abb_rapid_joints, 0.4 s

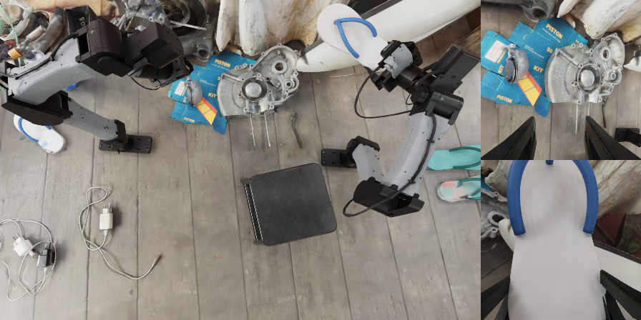R joints -20 43 56 -48 -43 -64, 238 -399 299, 79 44 -42, 61 -55 57, 75. L joints -72 83 100 -80 -20 -85, 154 157 303, 46 -30 -84, 21 -88 42, 45. Camera -204 -29 890, 19 1 -98, 7 -100 0
T_ROB_R: MoveAbsJ [-19.5,42.6,55.6,-48.2,-42.9,-64.5], vmax, fine, tool0;
T_ROB_R: g_MoveTo 75.4;
T_ROB_L: MoveAbsJ [-71.8,83.4,99.9,-79.6,-20.4,-85.1], vmax, fine, tool0;
T_ROB_L: g_MoveTo 45.2;

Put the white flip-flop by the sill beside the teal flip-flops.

T_ROB_R: MoveAbsJ [-27.4,44.6,68.2,-58.3,-42.9,-57.1], vmax, fine, tool0;
T_ROB_R: g_MoveTo 35.2;
T_ROB_L: MoveAbsJ [-62.8,73.1,91.7,-82.6,-14.6,-75.8], vmax, fine, tool0;
T_ROB_L: g_MoveTo 46.0;
